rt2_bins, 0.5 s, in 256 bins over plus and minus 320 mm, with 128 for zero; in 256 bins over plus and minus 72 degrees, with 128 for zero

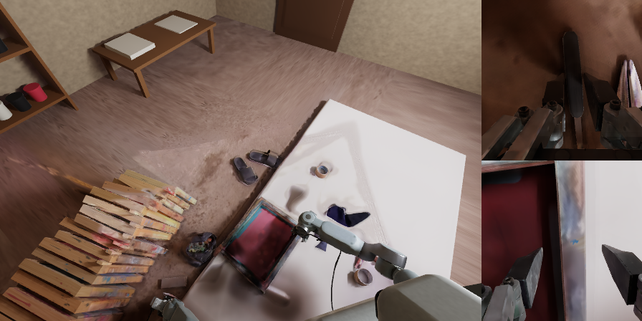R 456 -133 78, 3 -4 -100, -81 -58 -1, 56. L 341 711 -56, 28 42 -87, 83 -56 0, 18. Camera 117 307 1444, 58 -15 -80, -25 -97 0

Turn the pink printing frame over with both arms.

0 128 128 128 128 128 128 116 134 117 158 127 132 113 130
